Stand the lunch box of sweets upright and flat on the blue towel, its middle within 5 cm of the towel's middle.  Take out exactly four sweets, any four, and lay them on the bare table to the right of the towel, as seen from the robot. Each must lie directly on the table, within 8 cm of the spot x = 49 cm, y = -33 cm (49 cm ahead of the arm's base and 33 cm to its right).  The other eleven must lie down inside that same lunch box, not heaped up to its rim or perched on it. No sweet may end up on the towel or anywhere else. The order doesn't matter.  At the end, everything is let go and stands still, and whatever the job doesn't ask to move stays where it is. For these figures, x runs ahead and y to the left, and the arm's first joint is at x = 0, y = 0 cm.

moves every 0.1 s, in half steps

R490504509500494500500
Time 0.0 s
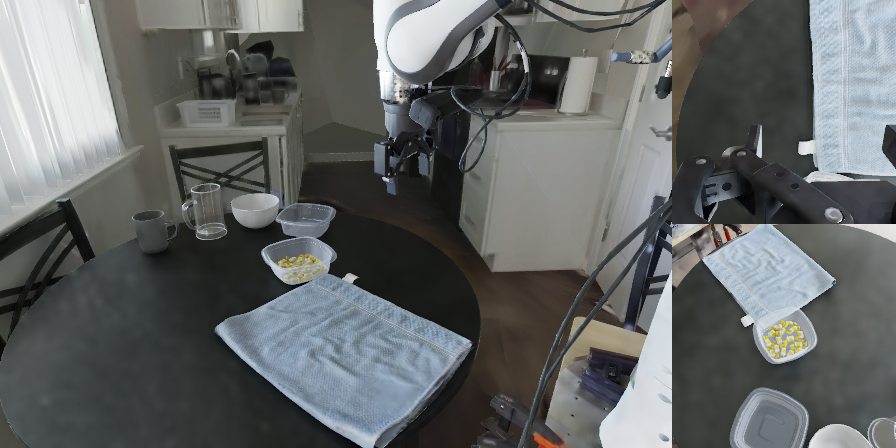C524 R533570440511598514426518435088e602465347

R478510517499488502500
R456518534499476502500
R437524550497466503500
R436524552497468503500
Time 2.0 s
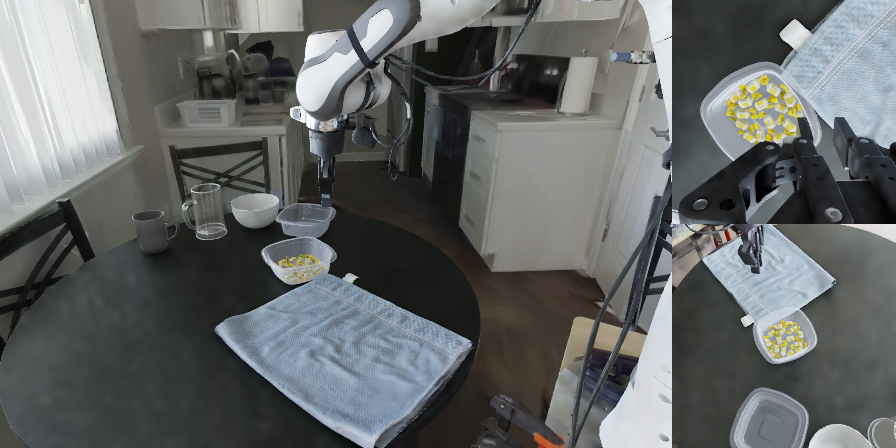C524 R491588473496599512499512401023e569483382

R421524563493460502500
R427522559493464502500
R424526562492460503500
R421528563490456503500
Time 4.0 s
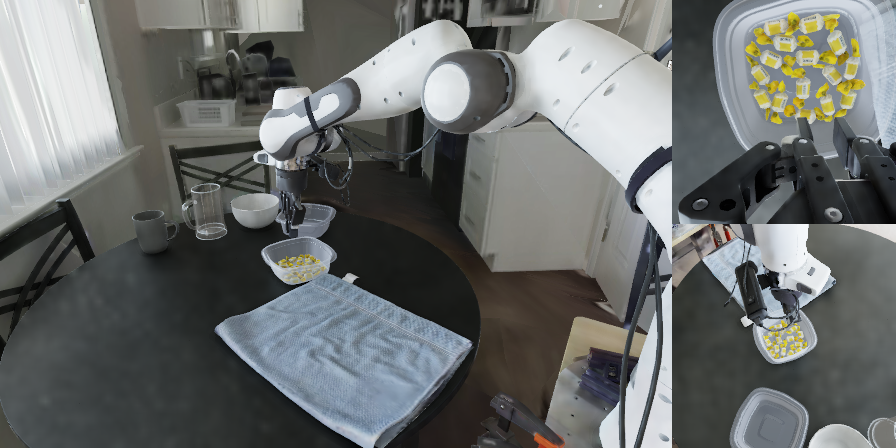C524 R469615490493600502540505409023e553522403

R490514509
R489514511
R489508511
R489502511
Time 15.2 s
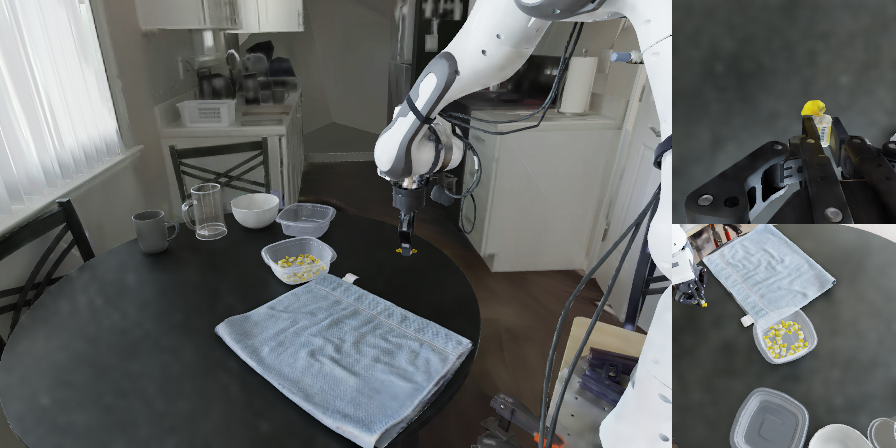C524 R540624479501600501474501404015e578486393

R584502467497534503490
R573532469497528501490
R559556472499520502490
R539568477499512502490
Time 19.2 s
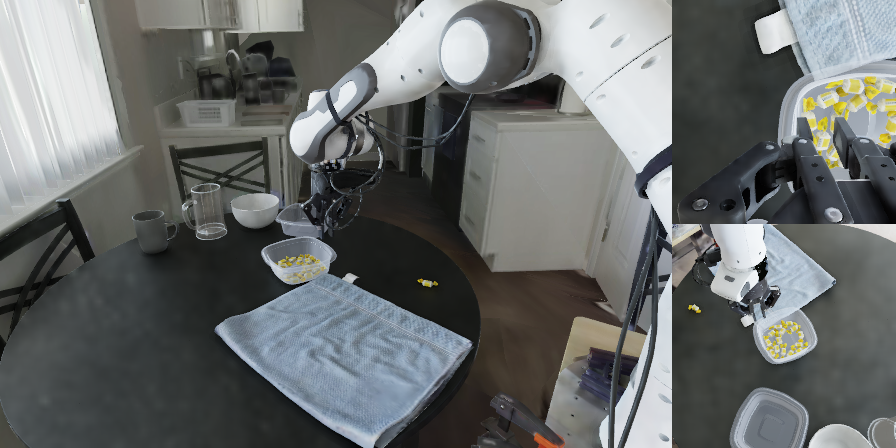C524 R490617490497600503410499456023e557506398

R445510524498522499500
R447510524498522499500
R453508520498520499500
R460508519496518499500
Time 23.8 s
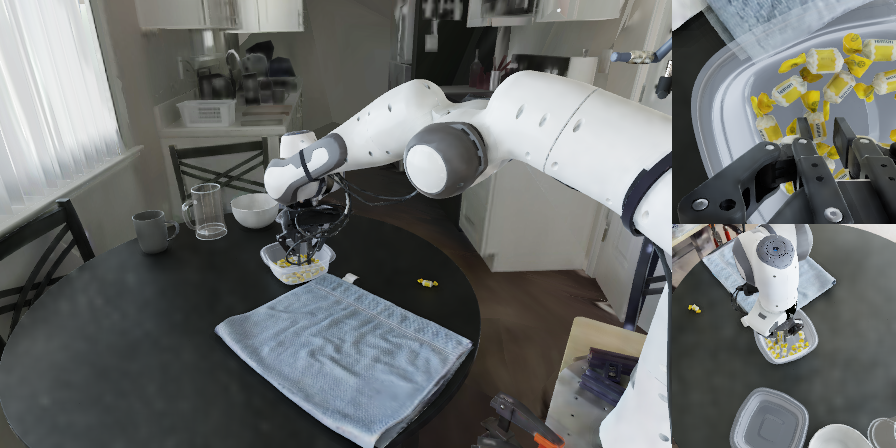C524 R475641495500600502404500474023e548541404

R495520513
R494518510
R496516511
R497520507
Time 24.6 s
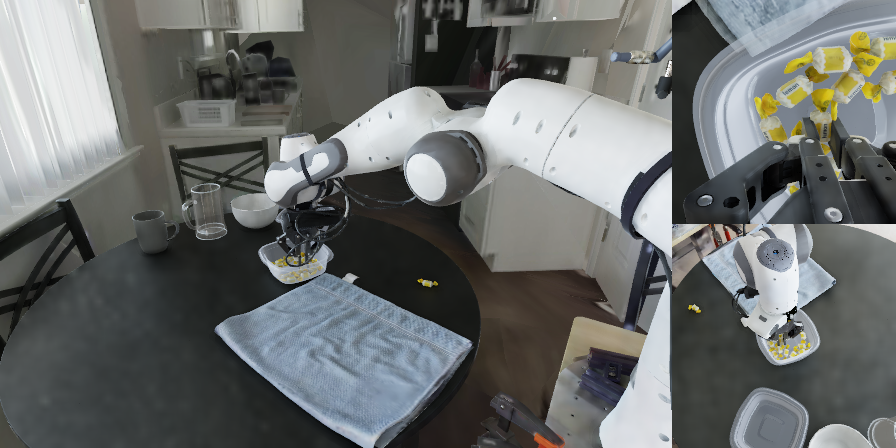C524 R474642496499600503404500474015e548543404

R501520503501500503485
R501520503501500503485
R501520503
R501520503
R501518503
R501518503
R506506496
R510494491
R515472484
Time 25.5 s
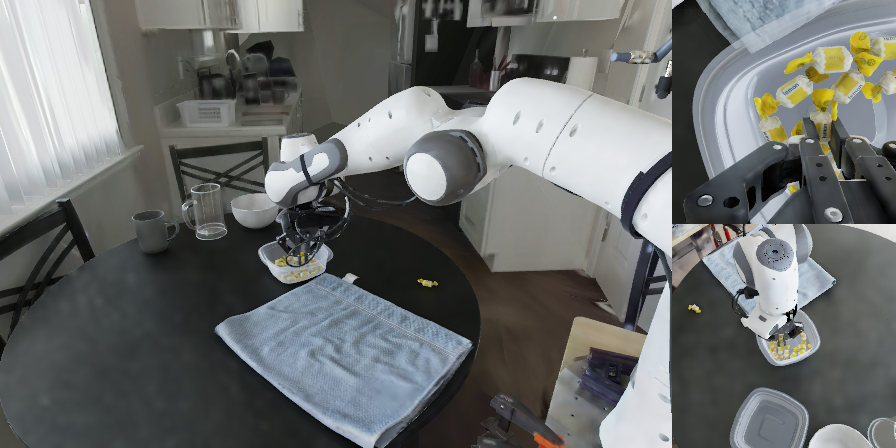C524 R474642497498600504403499474015e548542404

R520452478
R519410475
R515372478
R513370479
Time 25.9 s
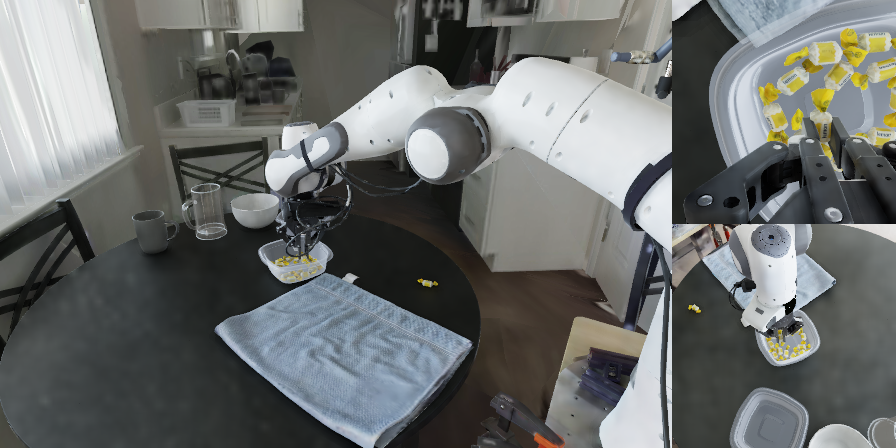C524 R474633497497600505403498475015e549534403

R516388476
R521430474494498498490
R523464475495498496490
R520484478495498496490
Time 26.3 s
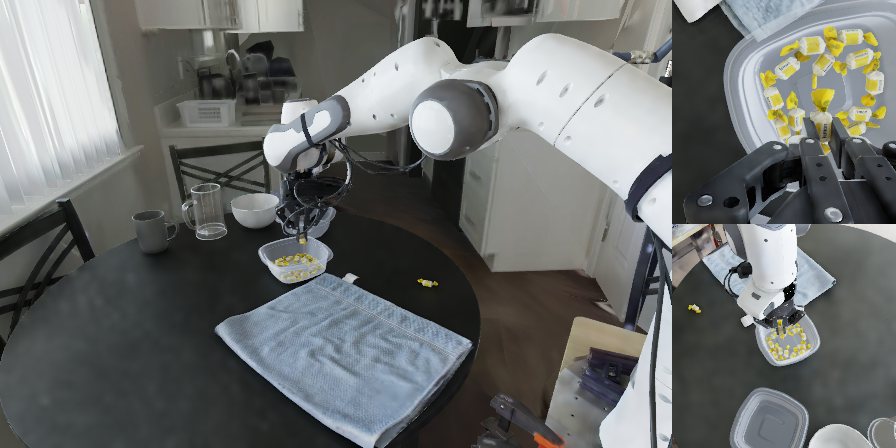C524 R474622496496600504403497475015e549526402

R517490479
R514488482
R513486484
R513484484
R513484484
R511484483
R510482485
R510482485
R510482485
R510482485
R510482485
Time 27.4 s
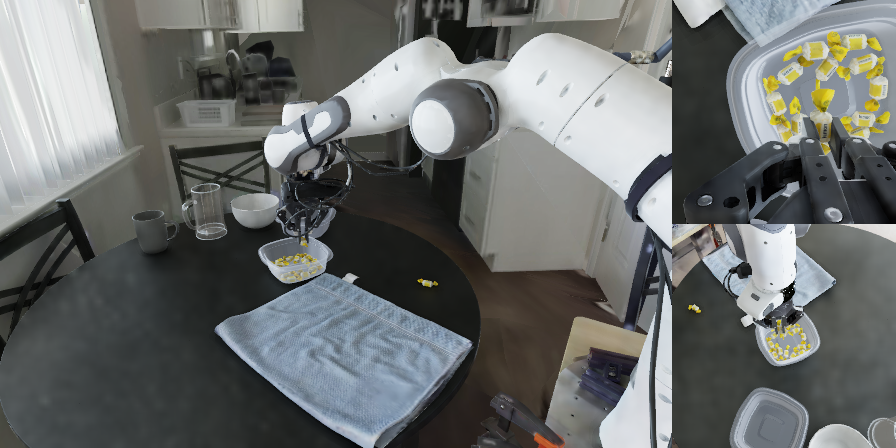C524 R475623496497600504403498476015e549526402

R510482485
R512484485
R511490487
R511496489
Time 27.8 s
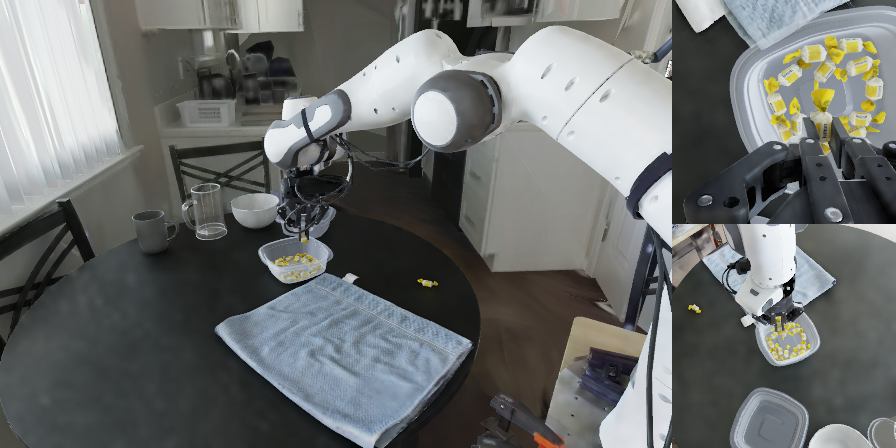C524 R475621494497600503403497476015e550524401

R507502492
R507506494
R506506496
R503506497
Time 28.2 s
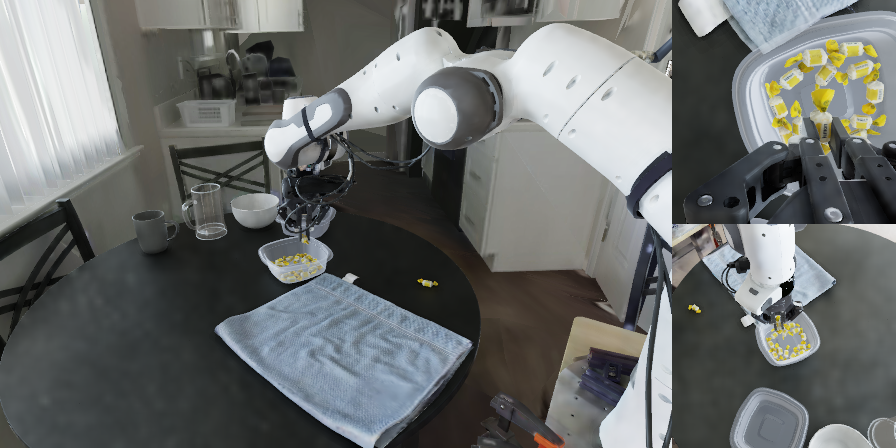C524 R476621494497600503403498476015e550523401

R503504499
R503502499
R503502499
R517504500
R530504499
R559504502501500498490
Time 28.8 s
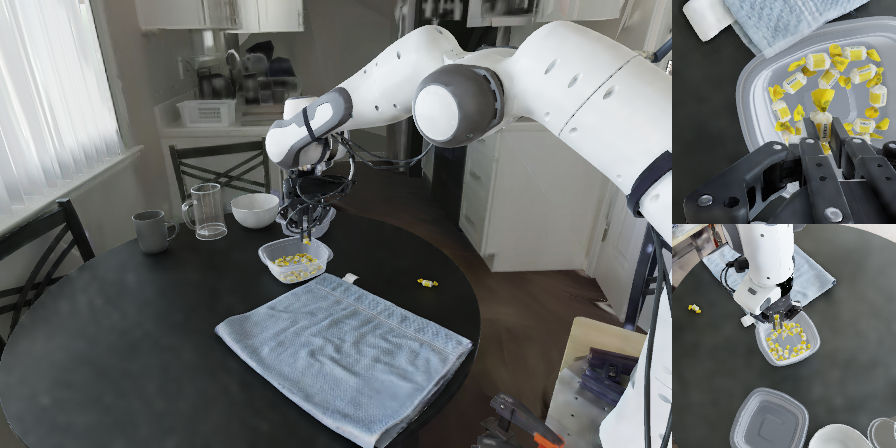C524 R477621493497600502403498476015e550522401

R584504505
R590502506503502499490
R600502503501502498490
R601502499501502498490
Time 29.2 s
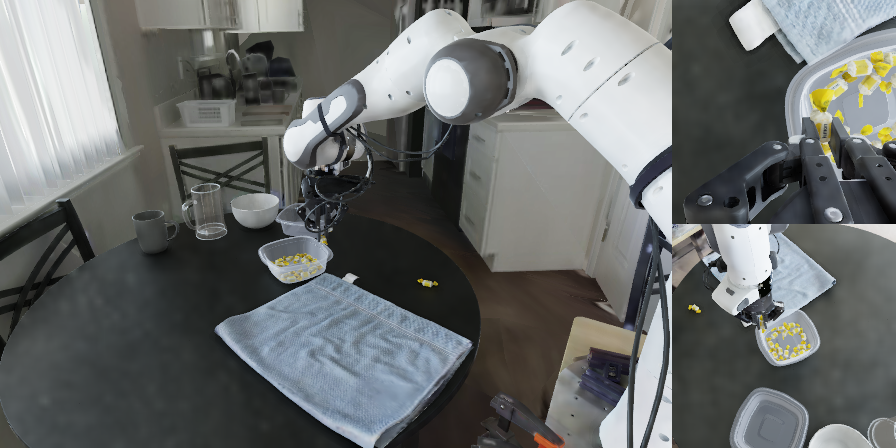C524 R490622494498600501402499479015e554514401

R604502498502502501490
R576500498
R577500496502502501490
R581500498502502501490
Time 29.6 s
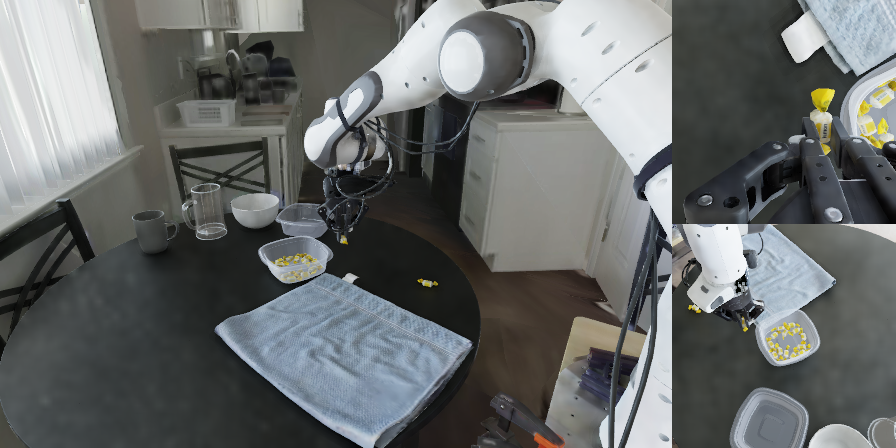C524 R502622494499600501402499481015e559507400

R591502499502504501490
R570502502
R574500504
R577500502501502503490
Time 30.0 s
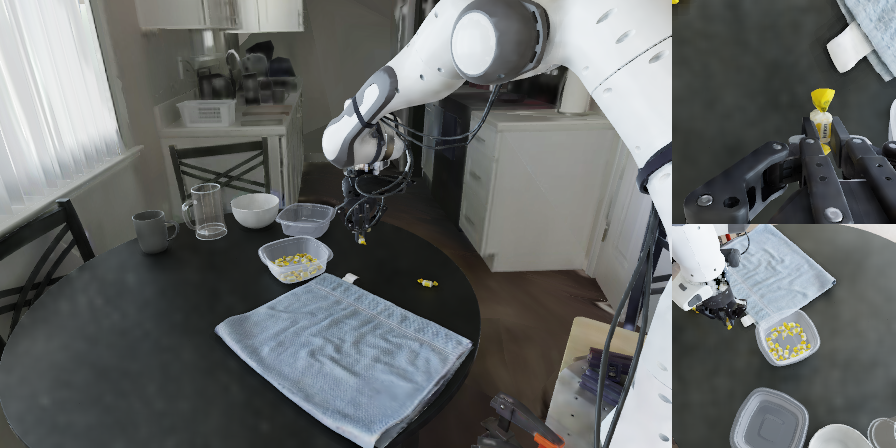C524 R514622494500600500401500484015e563502399

R587500504501504503490
R567500505
R569500506
R573500505503502503490
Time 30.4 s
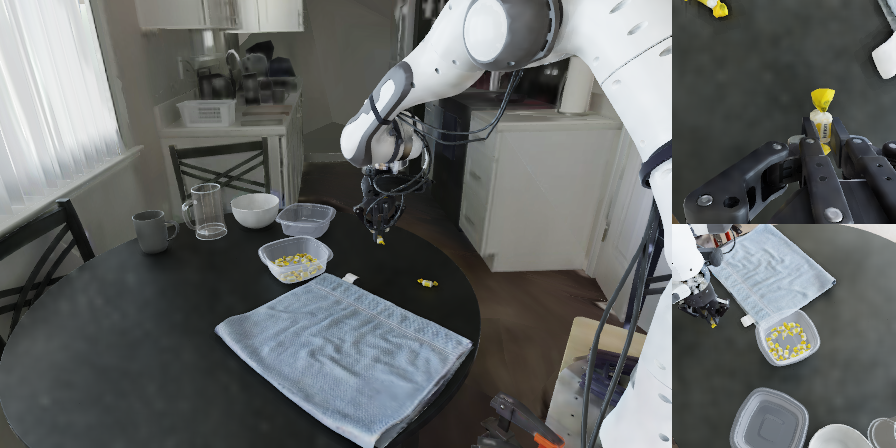C524 R526622494501600499401501486015e567498399

R584502505503504503490
R562500505
R565506504503504503490
R569512506503504503490
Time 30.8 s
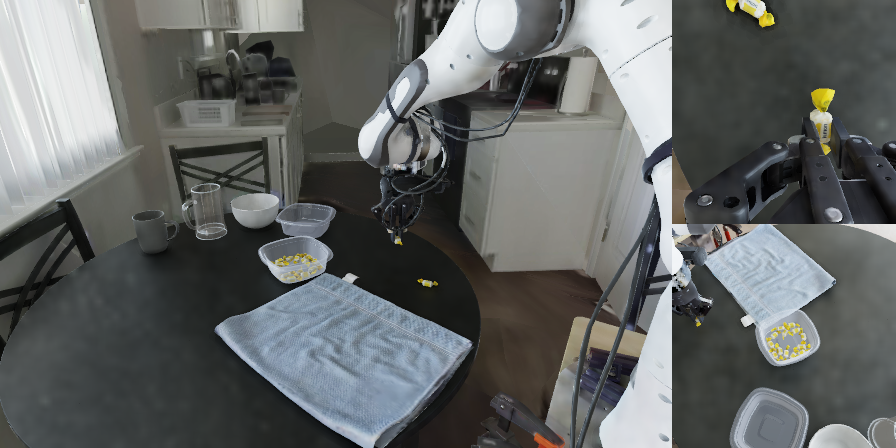C524 R537623494502600499401502489015e571496399

R577518507501504503490
R564544508
R543566511
R523580511504500506490
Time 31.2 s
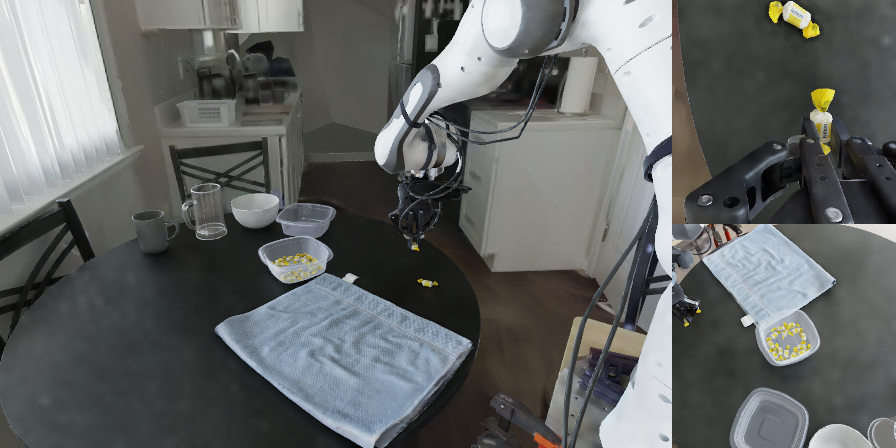C524 R547628493502600498400502491015e573496400

R505586515504498506490
R495588517505498504490
R492572520505498504490
R491558522505498504490
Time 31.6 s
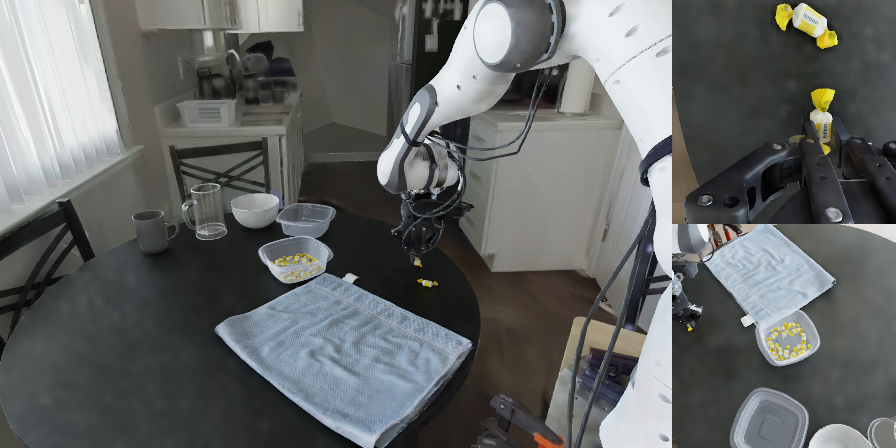C524 R549638492503600498400502491015e572500403

R490540526504498506490
R489528528504500506490
R488518530504500506521
R488512530504498506521
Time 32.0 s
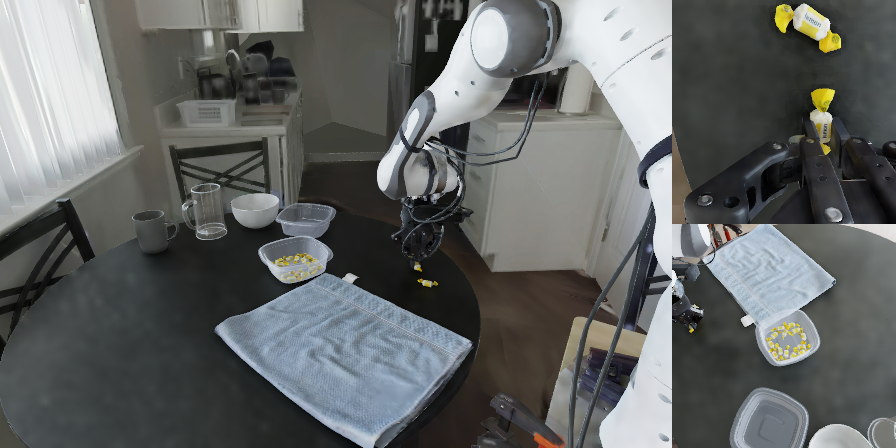C524 R549641492502600498400502491020e571501404

R490498526504498506521
R491486522504498506512
R494448515504498506500
R495412507
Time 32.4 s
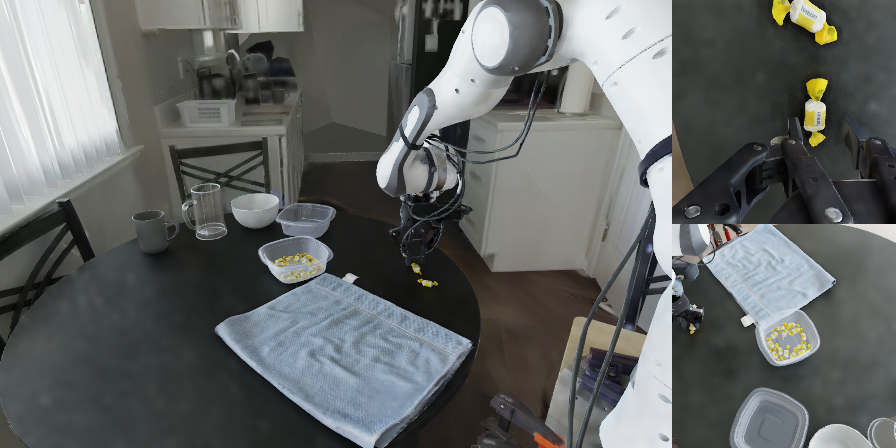C524 R548638493501600499400501491036e572500403

R475386497
R458372487
R436402488
R422438491
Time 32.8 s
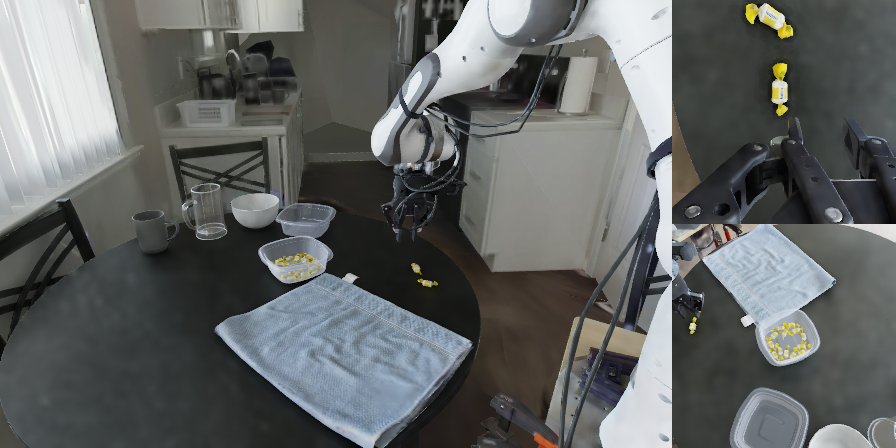C524 R540621492498600499401498490036e573492397

R415474496
R413496506503500497500
R411504518
R408508526
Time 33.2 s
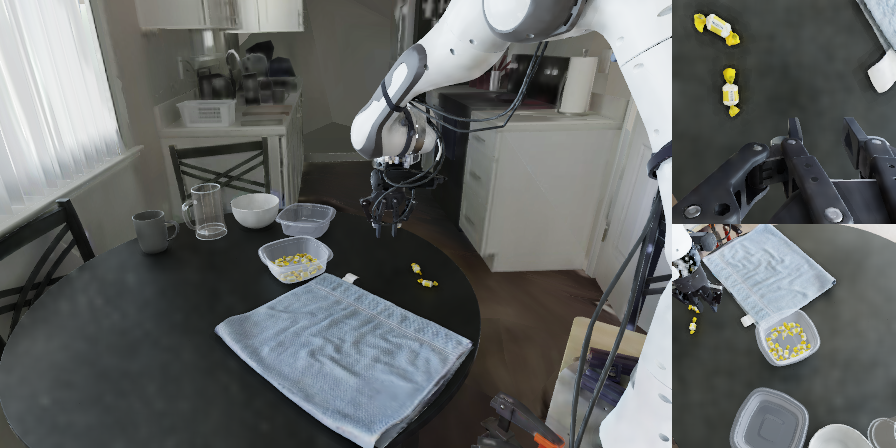C524 R527617488497600500401497489036e570491394

R432512529
R430516530503500497482
R425516532503500497482
R410514531503500497484
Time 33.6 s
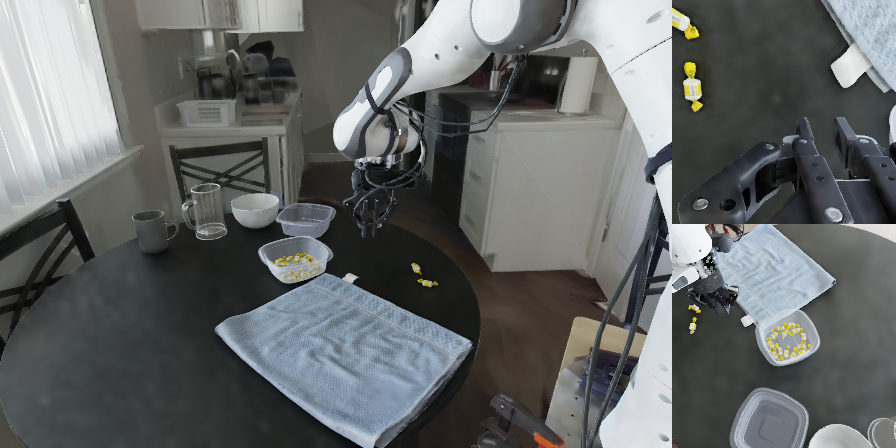C524 R516617489497600500401497489020e566494395

R428514529503500497495
R424516530
R419516530
R408514532
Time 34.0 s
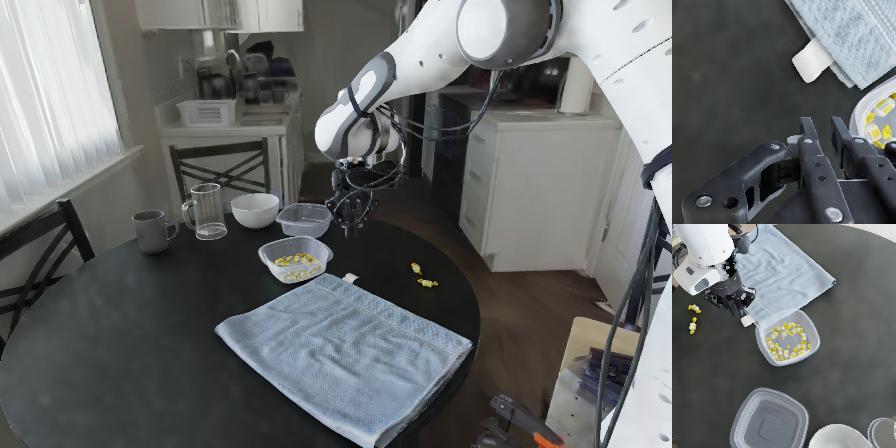C524 R505616489497600500401497488017e562499396

R427516531
R422516529505500498500
R417518530
R409516528
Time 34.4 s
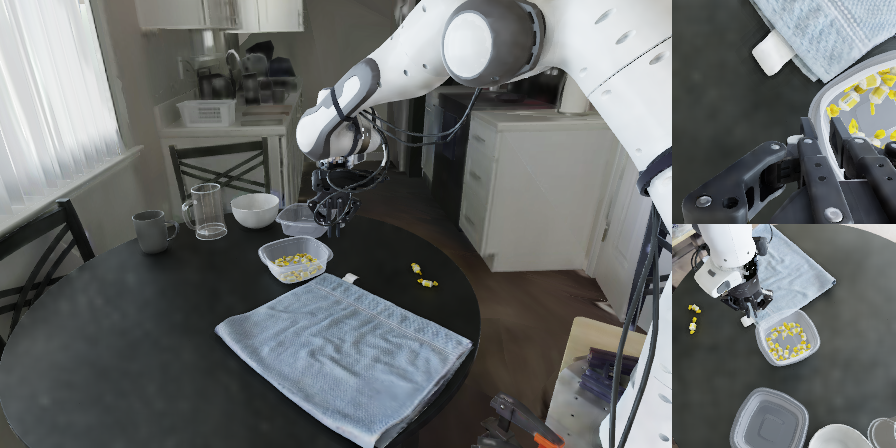C524 R494616489497600501401497487017e557504396

R426516529
R431518528
R437518529
R439518529
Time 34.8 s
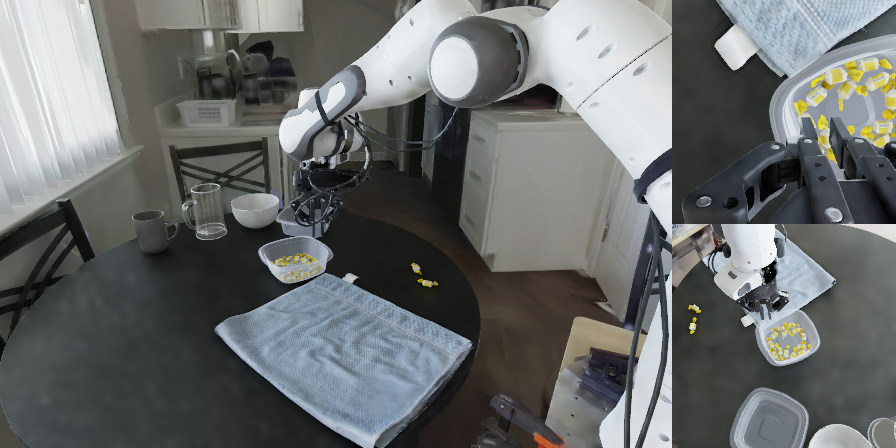C524 R484616489497600501401497487017e554510398

R444516527
R451518526504502500500
R458518524
R471518523
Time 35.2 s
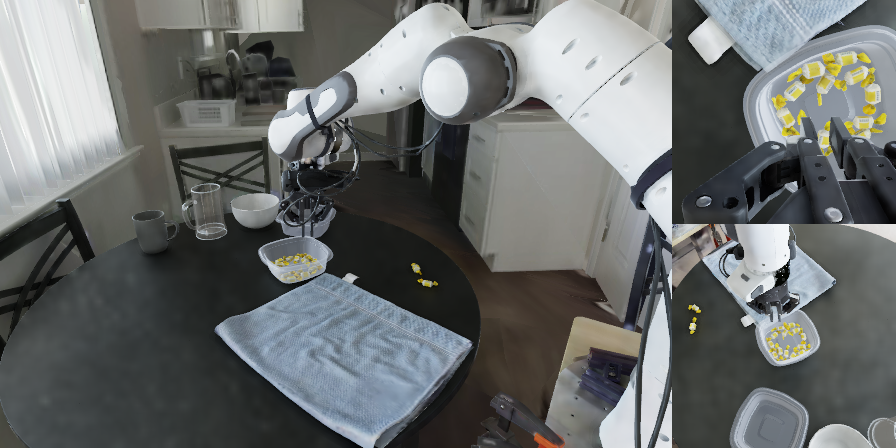C524 R478616490496600502401497487017e551515398

R474516522
R475514520
R473514519
R471516519
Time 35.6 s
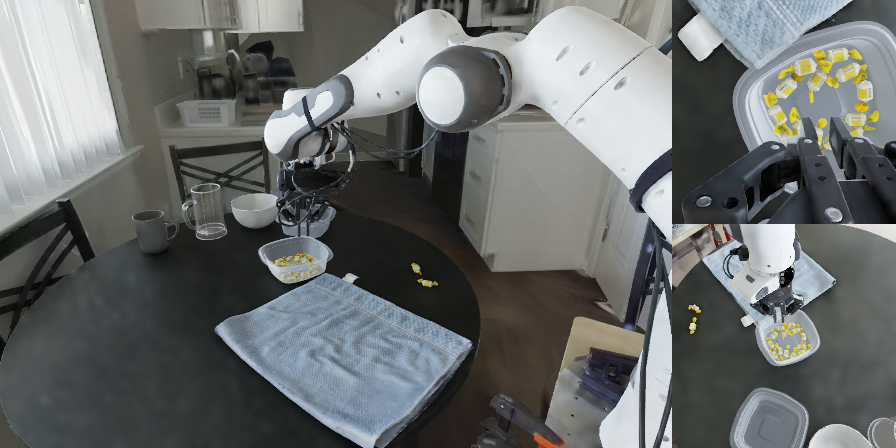C524 R476616491496600502401496487017e551517399

R474516518
R480518518
R486516518
R491516518
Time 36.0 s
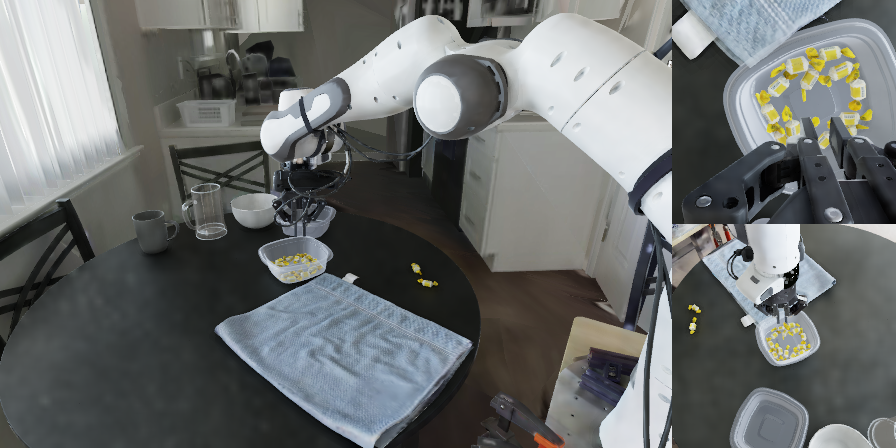C524 R474616491496600502401497487017e550519399

R491514516
R493514517
R493514517
R491512516
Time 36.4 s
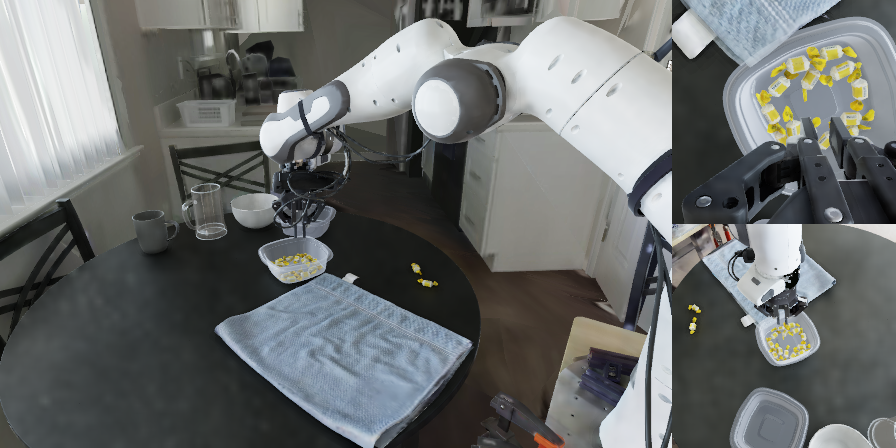C524 R474617491497600502401497488017e550520400

R492508514
R492504514
R495504513
R495502513
R495504513
R495504513
R495504513
R495504513
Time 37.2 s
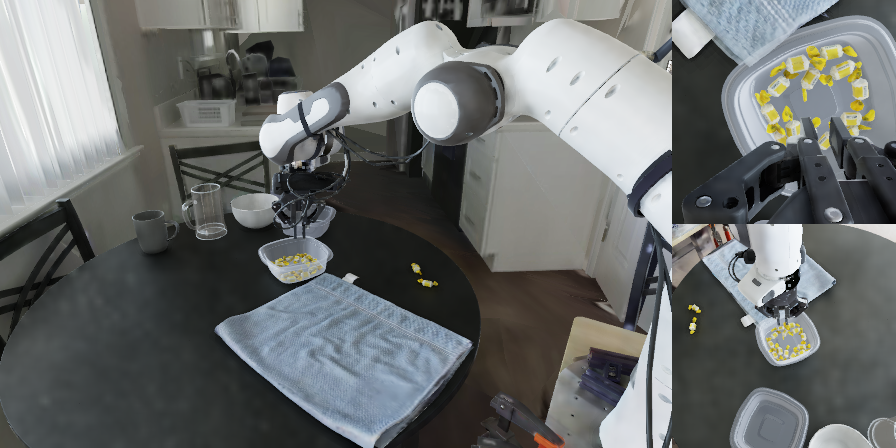C524 R473618491497600502401498488017e549521400

R495504513
R496504511
R494502509
R496500505
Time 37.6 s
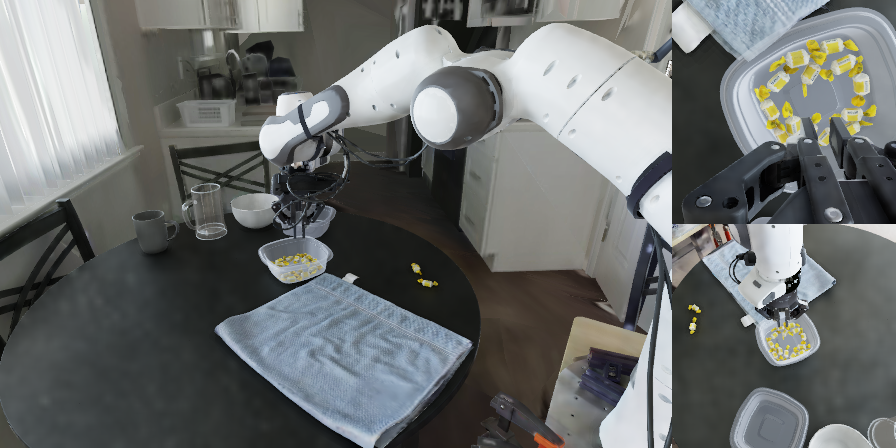C524 R473618493497600503401498488017e549523400

hold
hold
hold
hold
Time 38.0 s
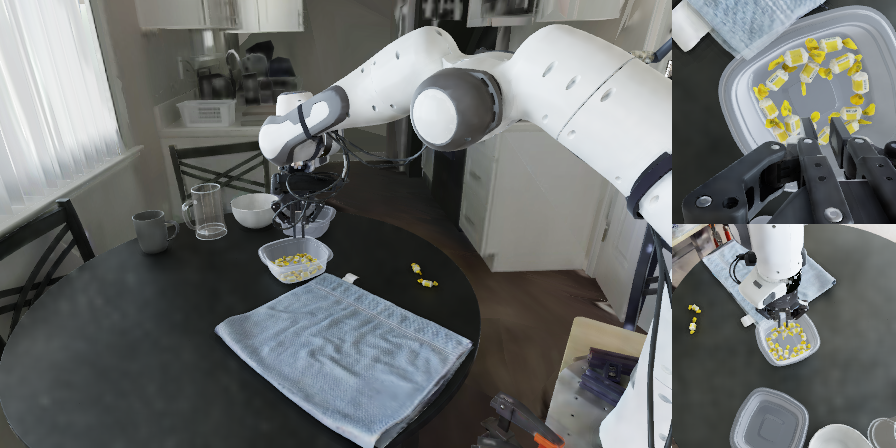C524 R473618493497600503401498488017e549523401

hold
R499512502500510500500
R499524502499522502500
R496538505499534502506
R495548507499544502506
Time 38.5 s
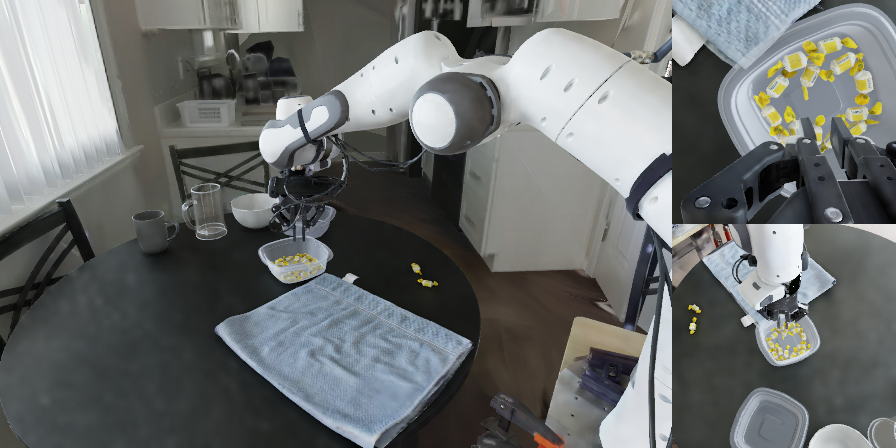C524 R473621492498600502400498500021e549525401

R492556510501544503500
R491558512500544504500
R490572513502530505500
R489584513502518505500
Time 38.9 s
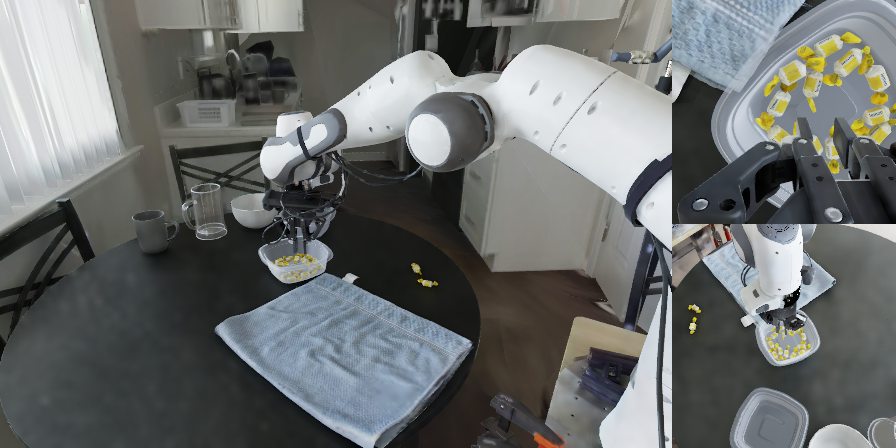C524 R473631493499600502402499519023e548531402

R487566512502508505500
R487554512504504506500
R487540512504502506500
R487528510504502506500
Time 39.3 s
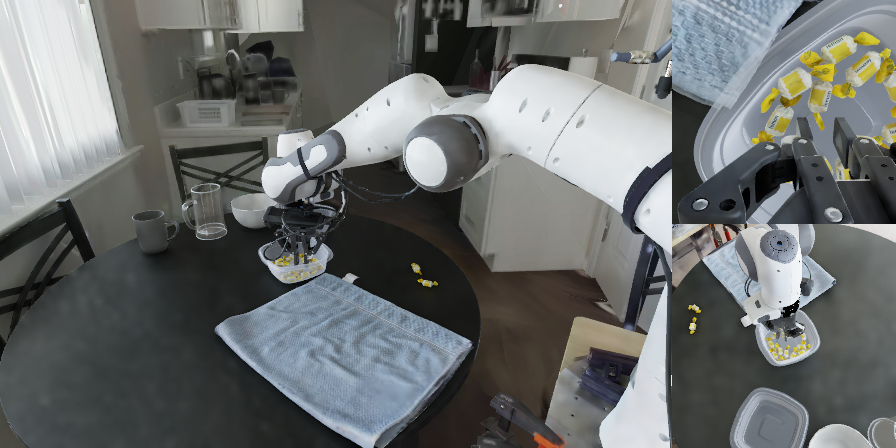C524 R473640493499600502402499521023e548538403

R487522510502502505500
R487518510502502505500
R490516509502502505500
R491516507
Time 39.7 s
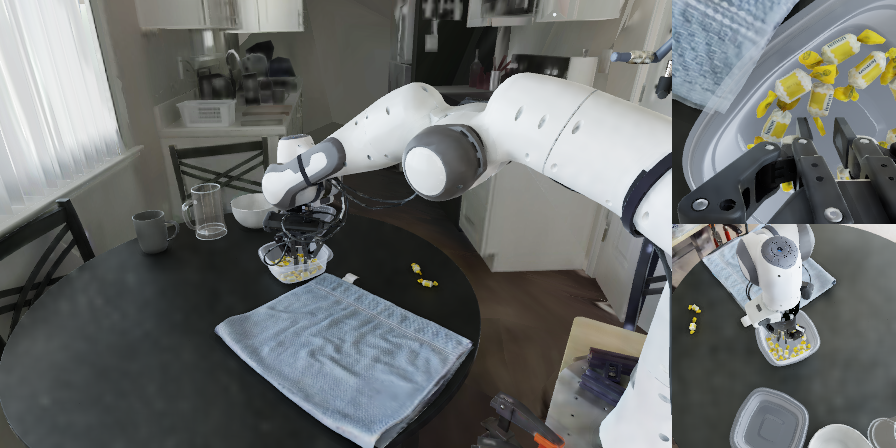C524 R473643493499600502402499521023e548541403

R491514505
R490510504502502505477
R492510503500502504477
R492510503500500504480
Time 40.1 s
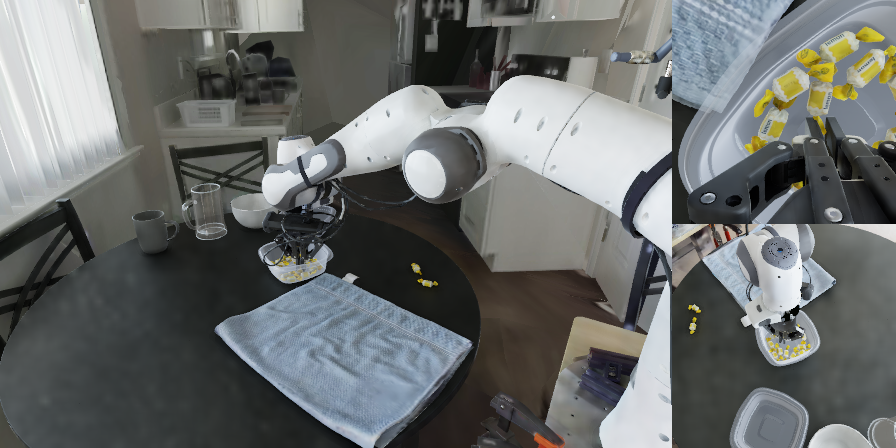C524 R473643494499600503402498521008e548542404

R493510502500500504490
R494510500500500504495
R494510500500500504495
R494510500500500504495
R494510500
R494510500
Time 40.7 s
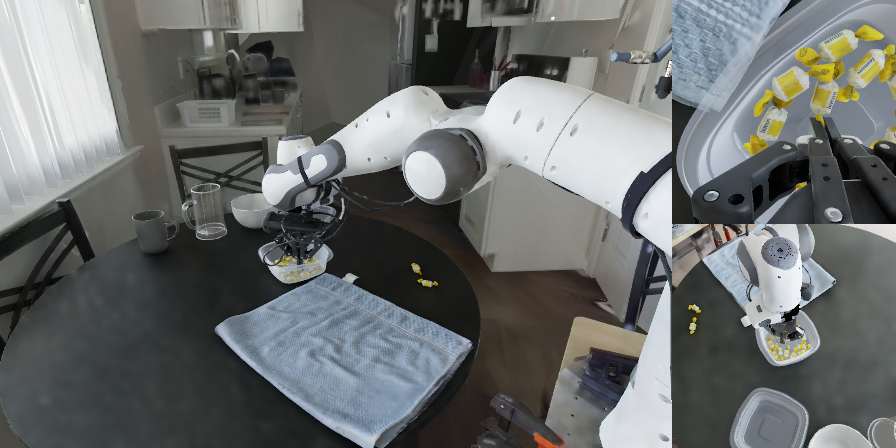C524 R473643494499600503402498521005e548543404

R494510500
R496510500
R502498494
R509486488
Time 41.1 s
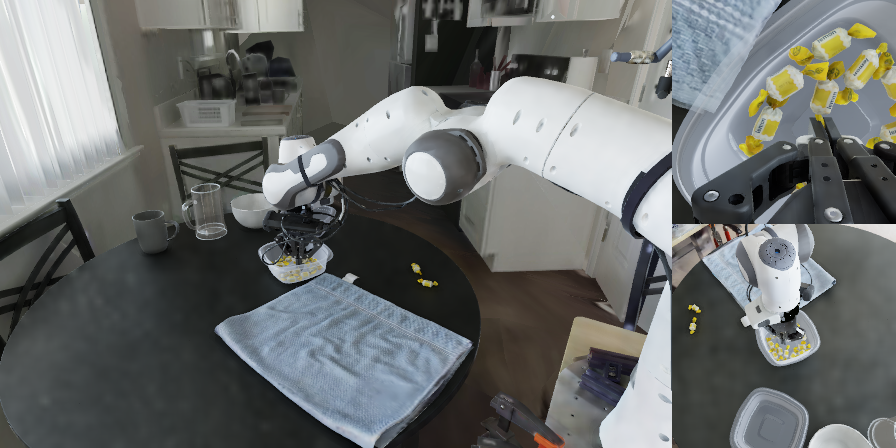C524 R472643495496600503403496523005e548542403

R514464480
R521444474
R521402474
R520366478
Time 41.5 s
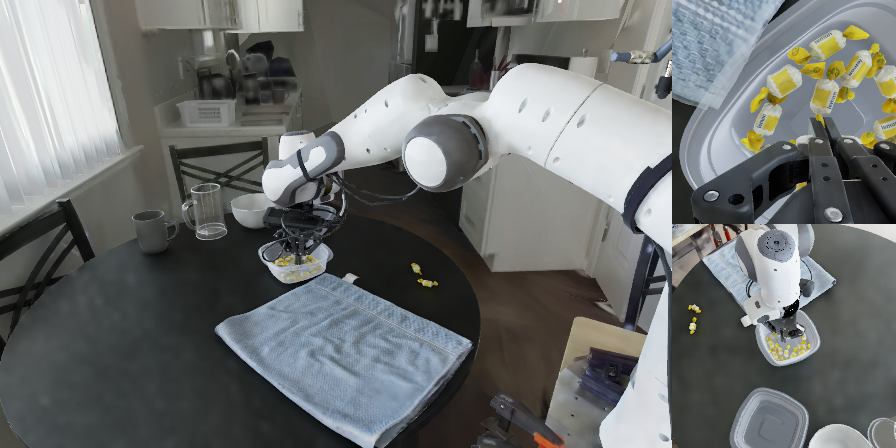C524 R472638494496600505403495522005e547536402

R519366480
R523384475495498496495
R526426474494498493495
R526460474494496493495
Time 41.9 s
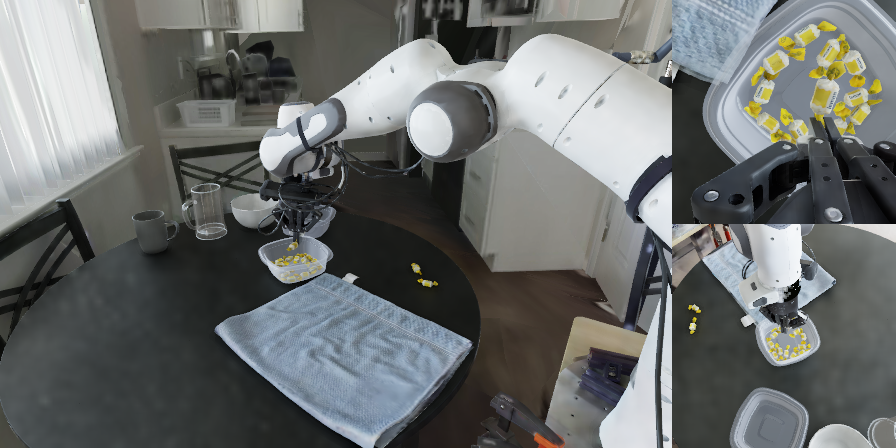C524 R471623494495600505403494523005e548526401

R522480477496496494495
R521486478496496494495
R518484481498496495495
R517480483
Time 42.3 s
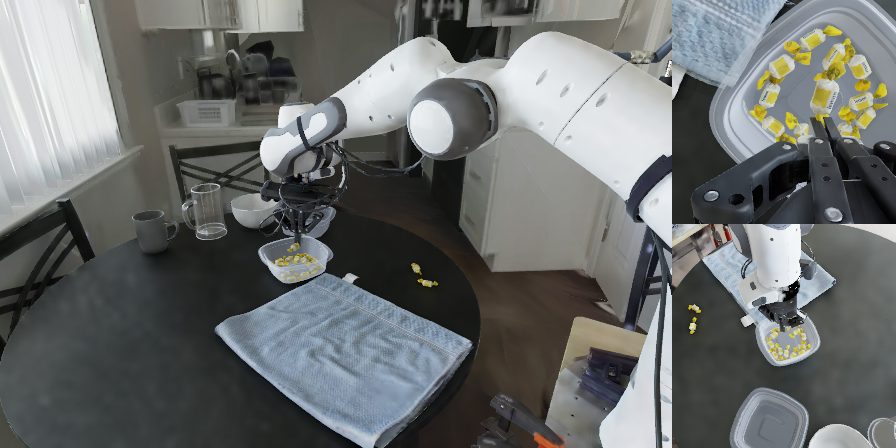C524 R472624493496600504403495523005e548526401

R515478484
R515478484
R514476486
R516476487
R516476487
R516476487
R514478486
R514478486
R514480486
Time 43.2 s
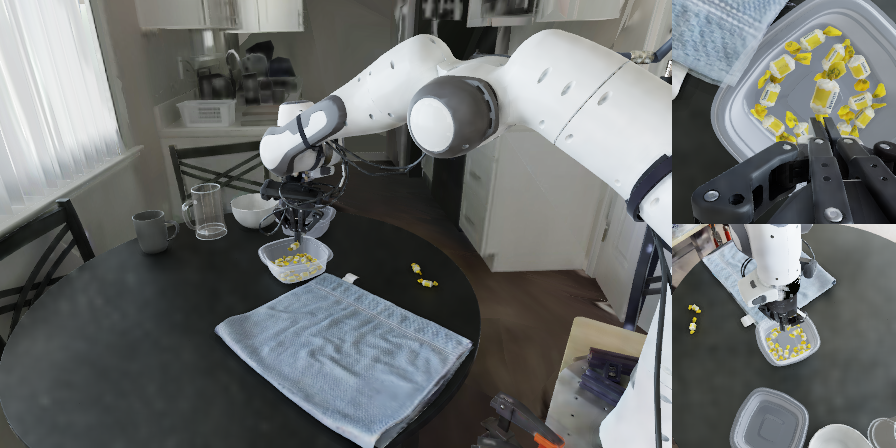C524 R472623493496600504403495522005e548525400

R516486487
R516488487
R516490487
R513490488
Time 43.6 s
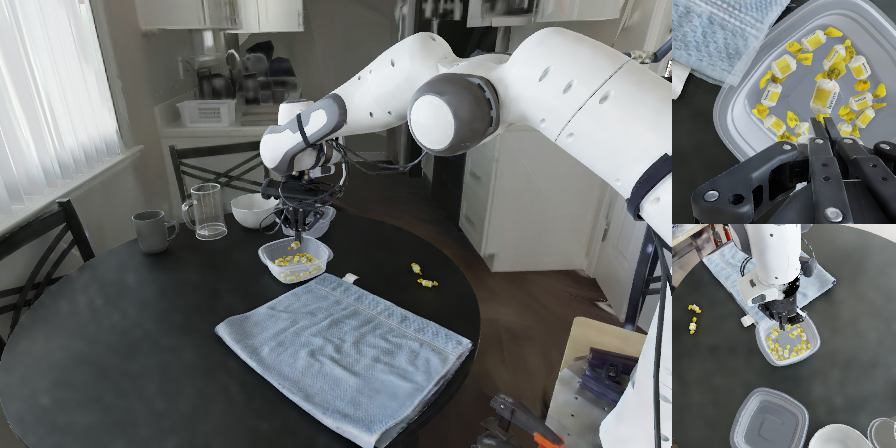C524 R473622493496600504403495522005e548524400

R513490488
R513490488
R513490490
R526490489
R540490490
R568490492497494497496
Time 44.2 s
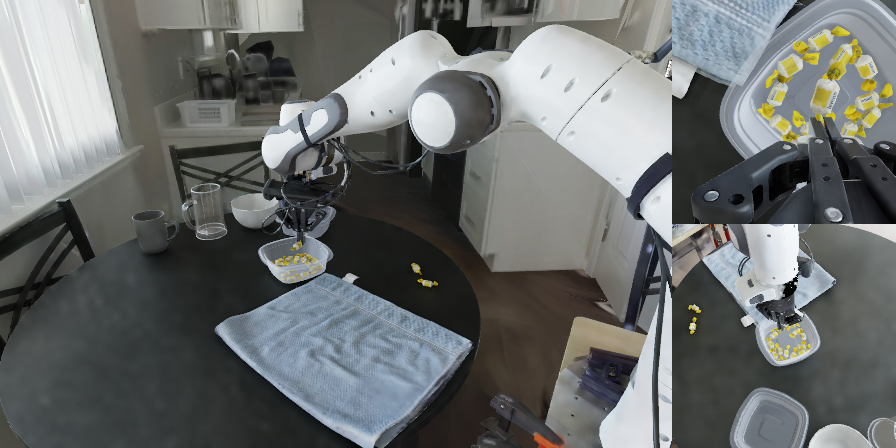C524 R475623493497600504403496522005e549522400

R589488492497492497496
R596488491496492499496
R604488488496492499496
R606488482496492499496
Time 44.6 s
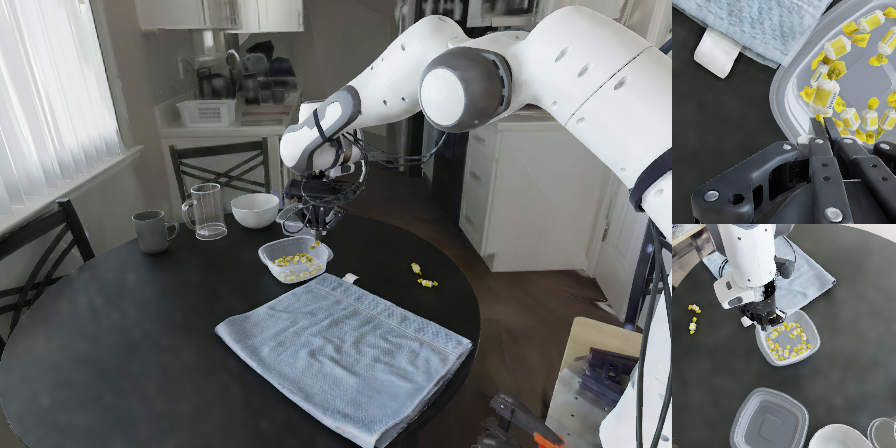C524 R487623495498600503402497519005e553516400

R608488478496492499496
R581488474497494501496
R581486474497492501496
R585488476497492501496
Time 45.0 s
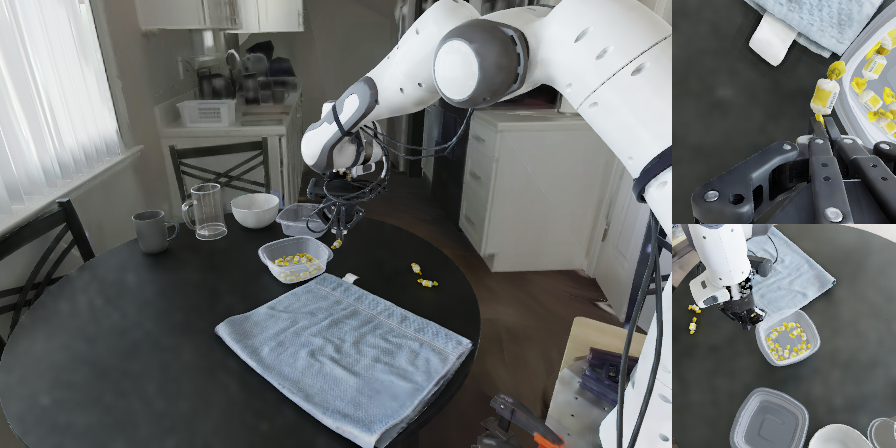C524 R500623495498600503401498517005e557509400

R595488478497492501496
R575488478497494501496
R577488479497492501496
R580488478497492501496
